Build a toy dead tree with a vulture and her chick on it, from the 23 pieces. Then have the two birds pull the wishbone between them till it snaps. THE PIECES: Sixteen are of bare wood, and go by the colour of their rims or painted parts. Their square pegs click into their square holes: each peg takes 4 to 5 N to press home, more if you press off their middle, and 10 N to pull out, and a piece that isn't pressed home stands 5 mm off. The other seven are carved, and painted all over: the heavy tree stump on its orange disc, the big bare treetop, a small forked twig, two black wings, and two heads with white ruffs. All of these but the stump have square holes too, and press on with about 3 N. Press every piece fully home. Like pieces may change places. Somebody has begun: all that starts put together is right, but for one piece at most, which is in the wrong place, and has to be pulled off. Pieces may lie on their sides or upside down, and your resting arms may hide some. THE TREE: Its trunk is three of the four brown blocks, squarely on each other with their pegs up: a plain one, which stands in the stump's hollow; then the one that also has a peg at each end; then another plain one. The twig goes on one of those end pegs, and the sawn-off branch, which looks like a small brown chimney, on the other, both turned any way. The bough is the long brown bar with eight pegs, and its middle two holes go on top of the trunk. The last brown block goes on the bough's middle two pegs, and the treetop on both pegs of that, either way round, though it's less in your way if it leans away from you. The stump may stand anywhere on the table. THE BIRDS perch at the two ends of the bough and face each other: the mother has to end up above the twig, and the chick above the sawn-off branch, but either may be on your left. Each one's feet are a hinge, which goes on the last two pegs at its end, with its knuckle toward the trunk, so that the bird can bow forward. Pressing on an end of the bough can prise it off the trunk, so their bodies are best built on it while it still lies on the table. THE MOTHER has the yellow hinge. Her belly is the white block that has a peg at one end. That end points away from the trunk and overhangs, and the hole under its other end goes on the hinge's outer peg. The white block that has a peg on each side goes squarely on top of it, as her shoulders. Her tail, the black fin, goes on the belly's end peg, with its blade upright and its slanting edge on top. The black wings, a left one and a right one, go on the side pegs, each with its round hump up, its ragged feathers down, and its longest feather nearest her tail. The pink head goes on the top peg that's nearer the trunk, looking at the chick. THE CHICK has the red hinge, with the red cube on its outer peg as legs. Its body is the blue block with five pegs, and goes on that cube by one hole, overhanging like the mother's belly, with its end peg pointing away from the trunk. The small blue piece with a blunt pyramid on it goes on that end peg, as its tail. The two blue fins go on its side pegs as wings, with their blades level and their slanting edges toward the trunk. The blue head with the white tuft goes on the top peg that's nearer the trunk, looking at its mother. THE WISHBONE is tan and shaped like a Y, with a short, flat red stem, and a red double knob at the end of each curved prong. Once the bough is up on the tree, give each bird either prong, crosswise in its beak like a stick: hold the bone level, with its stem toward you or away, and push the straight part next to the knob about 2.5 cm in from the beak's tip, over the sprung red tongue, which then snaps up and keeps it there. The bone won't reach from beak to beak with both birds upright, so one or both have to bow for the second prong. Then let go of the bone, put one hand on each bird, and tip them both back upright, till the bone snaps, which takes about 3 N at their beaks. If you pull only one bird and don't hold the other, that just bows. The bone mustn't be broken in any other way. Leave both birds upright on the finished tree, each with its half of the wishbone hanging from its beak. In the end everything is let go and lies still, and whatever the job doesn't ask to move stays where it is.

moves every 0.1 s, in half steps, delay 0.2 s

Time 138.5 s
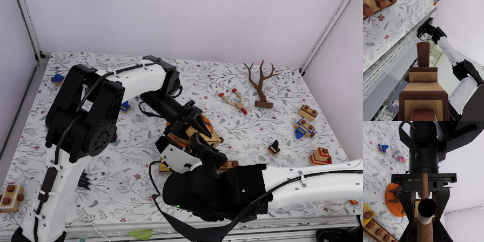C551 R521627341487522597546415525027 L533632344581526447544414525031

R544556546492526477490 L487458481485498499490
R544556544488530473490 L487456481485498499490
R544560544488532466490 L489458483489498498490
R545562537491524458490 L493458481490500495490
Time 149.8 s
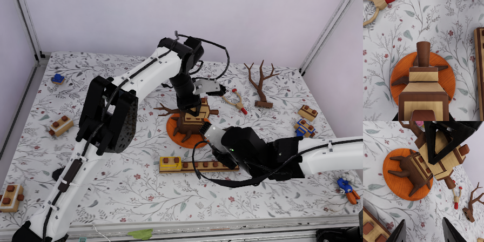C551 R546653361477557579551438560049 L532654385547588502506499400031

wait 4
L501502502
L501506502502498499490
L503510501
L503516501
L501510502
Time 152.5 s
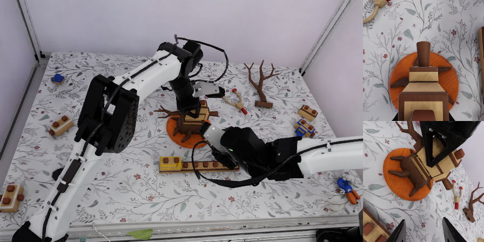C551 R546653361477558579550438560049 L532656386548588503507500400031

L501508502
L501508502
L500508500
L500508500
L500508500
hold
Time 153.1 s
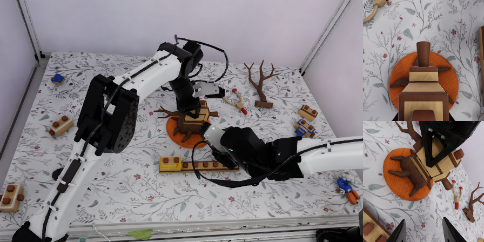C551 R546653361477558579550438560049 L532657386547588503507500400031

hold
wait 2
L497518499
L492536496497500503490
L485560493491498512490
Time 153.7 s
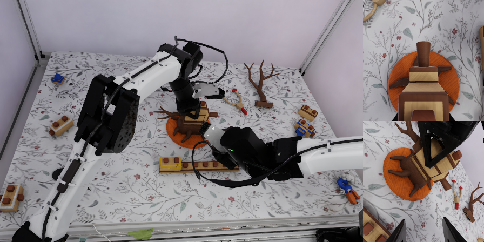C551 R546653361478558579550438560049 L532658386547588503507500400031

L476586487485498518490
L468602488479494523490
L460620489470488528490
L456620484474490522490
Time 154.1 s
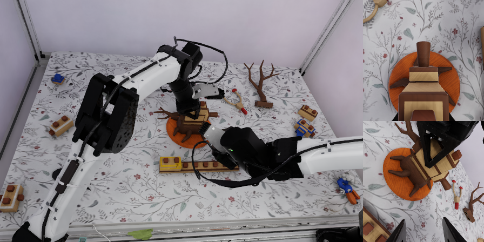C551 R546653361478558579550438560049 L532658386548588504507501400031

L454620479481492518490
L462616471489502521490
L470610471491510529490
L472608476481508535490
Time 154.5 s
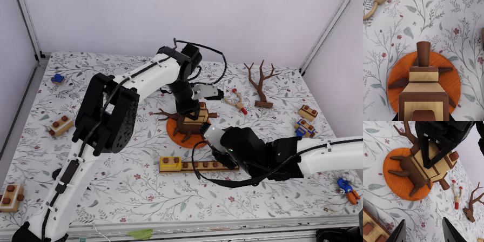C551 R546653361478558579550438560049 L532659386549587505508501400031

L470606483477504541490
L465606485476500532490
L455610482477496523490
L468578488487498511490
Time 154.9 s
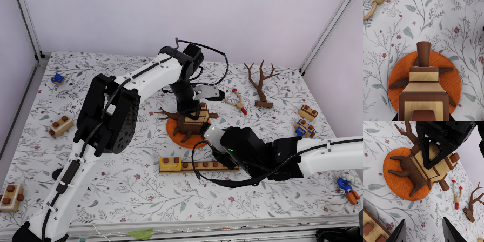C551 R546653361478558579550438560049 L532659386546589504507501400031

L481544494492498503490
L493512498493500498490
L498486501493502492490
L499488498497502497490
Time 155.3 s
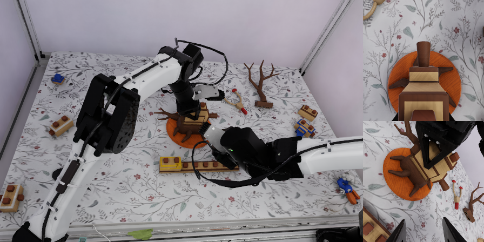C551 R546653361478558579550438560049 L532659386547588505507502400031

L503490497501502502490
L501502497498502501490
L497508503
L493510505497500497490
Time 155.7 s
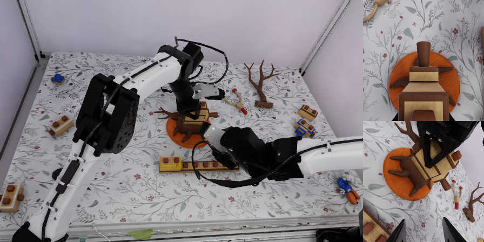C551 R546653361478558579550438560049 L532658386547588505507501400031

L493510505
L495510504
L499508503
L498506501
L498506501
L498506501
L498506501
L498506501
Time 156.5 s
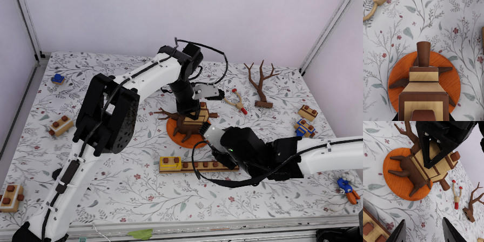C551 R546653361478558579550438560049 L532658386547588504507501400031

L500508500
L500508500
L500508500
L500508500
